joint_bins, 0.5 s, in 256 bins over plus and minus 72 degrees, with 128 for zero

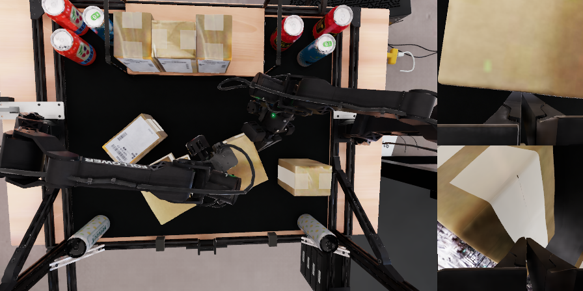R joints -17 95 45 -29 -54 56, -53 -151 88, -74 35 -57, 9 -79 -61, 0. L joints -13 124 99 -42 -6 -44, -102 -42 89, 0 -41 -91, -85 -48 21, 0. Camera 6 6 751, -8 -7 -99, 0 -100 7

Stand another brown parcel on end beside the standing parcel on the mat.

128 125 130 124 128 126 0 127 126 129 128 125 130 0
